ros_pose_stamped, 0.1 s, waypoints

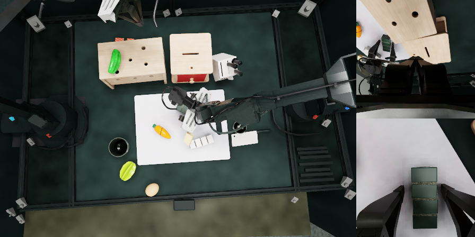R 9 -17 31, 22 38 -90, 85 -52 -1, 55. L 225 104 246, -26 -41 -87, 93 -36 -10, 0. Camera -120 19 734, 14 -1 -99, -6 -100 0
right_pose: {position: {x: 0.0088, y: -0.0172, z: 0.0305}, orientation: {x: -0.850, y: -0.476, z: -0.197, w: 0.115}}
right_gripper: {position: 0.0547}
left_pose: {position: {x: 0.2251, y: 0.1043, z: 0.2458}, orientation: {x: 0.791, y: 0.557, z: -0.233, w: 0.098}}
left_gripper: {position: 0.0000}

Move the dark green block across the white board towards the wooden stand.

right_pose: {position: {x: 0.0100, y: -0.0198, z: 0.0280}, orientation: {x: -0.853, y: -0.470, z: -0.197, w: 0.113}}
right_gripper: {position: 0.0496}
left_pose: {position: {x: 0.2251, y: 0.1042, z: 0.2453}, orientation: {x: 0.791, y: 0.560, z: -0.226, w: 0.098}}
